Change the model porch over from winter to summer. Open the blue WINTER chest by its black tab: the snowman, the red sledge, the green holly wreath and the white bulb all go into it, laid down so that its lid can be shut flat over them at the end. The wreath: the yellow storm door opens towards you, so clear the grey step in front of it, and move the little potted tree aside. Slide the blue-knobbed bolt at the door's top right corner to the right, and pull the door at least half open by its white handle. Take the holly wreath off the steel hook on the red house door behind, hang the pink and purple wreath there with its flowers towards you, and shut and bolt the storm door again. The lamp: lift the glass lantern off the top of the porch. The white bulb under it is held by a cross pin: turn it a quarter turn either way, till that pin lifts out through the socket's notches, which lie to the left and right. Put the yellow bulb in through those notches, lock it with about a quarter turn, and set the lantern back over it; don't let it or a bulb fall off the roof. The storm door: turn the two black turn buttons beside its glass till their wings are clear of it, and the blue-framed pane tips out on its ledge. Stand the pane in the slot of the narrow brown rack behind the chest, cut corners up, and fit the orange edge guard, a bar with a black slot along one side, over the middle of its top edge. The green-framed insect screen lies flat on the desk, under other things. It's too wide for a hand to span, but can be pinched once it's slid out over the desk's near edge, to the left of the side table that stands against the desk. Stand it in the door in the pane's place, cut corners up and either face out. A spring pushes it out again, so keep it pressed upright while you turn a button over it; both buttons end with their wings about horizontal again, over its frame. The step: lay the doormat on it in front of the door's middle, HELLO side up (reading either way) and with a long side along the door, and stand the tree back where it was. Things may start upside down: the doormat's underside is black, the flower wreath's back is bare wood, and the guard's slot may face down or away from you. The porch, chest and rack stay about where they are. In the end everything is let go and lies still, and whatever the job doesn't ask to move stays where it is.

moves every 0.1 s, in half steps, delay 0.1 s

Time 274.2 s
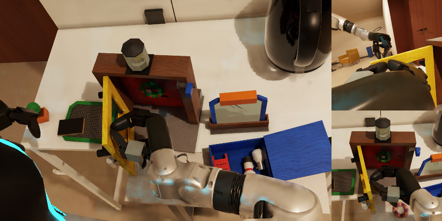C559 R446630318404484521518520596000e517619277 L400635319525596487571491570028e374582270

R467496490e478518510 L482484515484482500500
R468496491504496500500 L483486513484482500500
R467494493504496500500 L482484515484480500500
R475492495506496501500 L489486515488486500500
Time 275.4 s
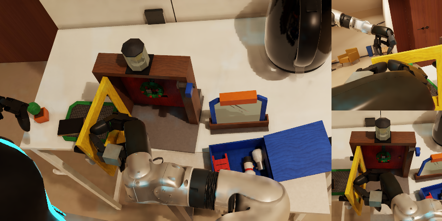C559 R437632317403485521518520596000e510623281 L396632322527594478560502580028e374582270

R489490491504494500500
R490492490503494502500
R492492491
R492494493
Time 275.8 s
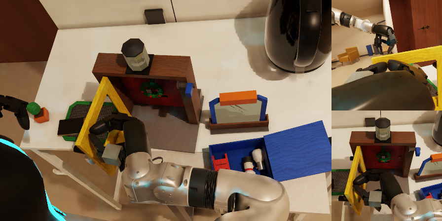C559 R437631317403486520518519597000e509623281 L396632322527594478560501580028e374582270

R496496495
hold
hold
hold
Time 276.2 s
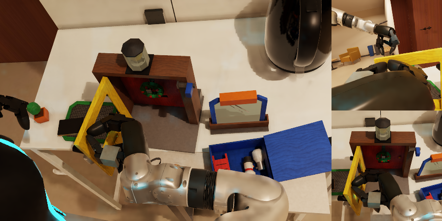C559 R436631316403485519516518597000e510623280 L396632322527594478560501580028e374582270

hold
R518498492505498499514
R538496485511496497506
R535490479522490494505
R519486474532484493506
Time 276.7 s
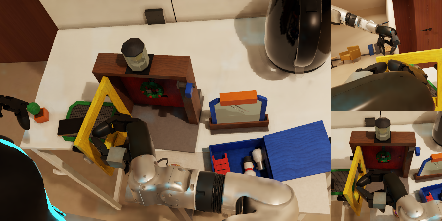C559 R441630315402486517515512598001e513622278 L396632322527594478560502580028e374582270

R511486476538480490508
R512490479539480488508
R512492484537478487511
R511492485537478487510
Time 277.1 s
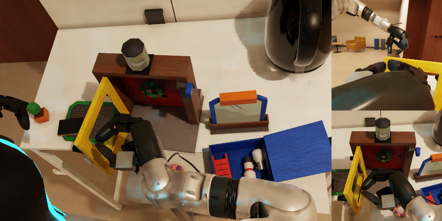C559 R443628311401490501502489599004e518619276 L396632322527594478560502580028e374582270

R513494489537478484513
R516498493538480482511
R516500496536478481513
R515502497535478483511
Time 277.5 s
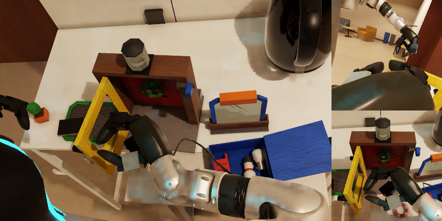C559 R445626308401501485485468593011e520615275 L396632322527594478560502580028e374582270

R514504499536478481513
R513504501536480481511
R515504502534480480513
R517506503533480479511
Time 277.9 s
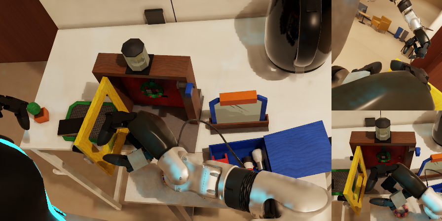C559 R446627307405515473469451581018e522613275 L396632322527594478560502580028e374582270

R518506506534480478512
R517508507534478478510
R517508510532480477512
R517510510532480477510
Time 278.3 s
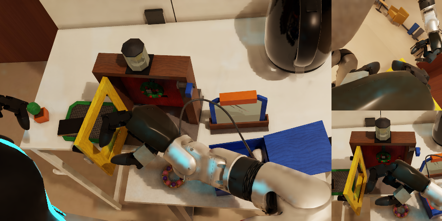C559 R448628307413534464451441564025e522610276 L396632322527594478560502580028e374582270

R517508510532480477512e500496504
R518510513532480477510e497496505
R516504516532482477512
R516504516532482477510
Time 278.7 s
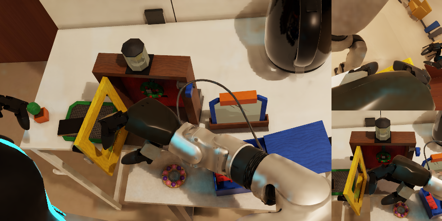C559 R450630307425553460434439544032e521609278 L396632322527594478560502580028e374582270

R514506515532482477512
R514506515530482476510
R515506518530482476511
R515506518530484476510
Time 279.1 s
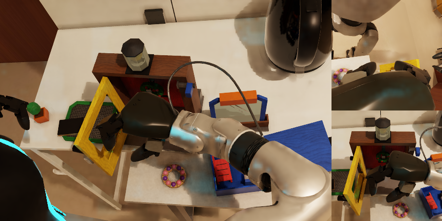C559 R452632307440571462420444523038e520606280 L396632322527594478560502580028e374582270

R514506520530484476512
R514506520531484474510
R513506521531484474511
R513506521531484474510
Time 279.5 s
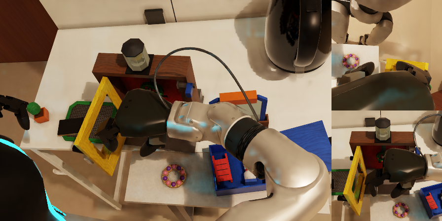C559 R454635309458585470410456502045e519603283 L396632322527594478560502580028e374582270

R513504521530486476511
R513504521532486477510
R510504522533486475511
R509504524533486475510
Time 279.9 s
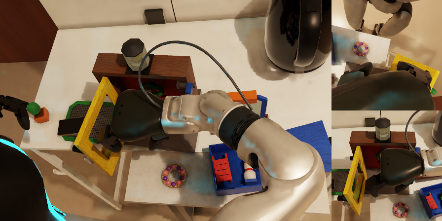C559 R456638311475595483405473484051e517601285 L396632322527594478560502580028e374582270

R509504524533488475511
R509504524531488474510
R508504523531488474511
R507506525533488475510e491498508
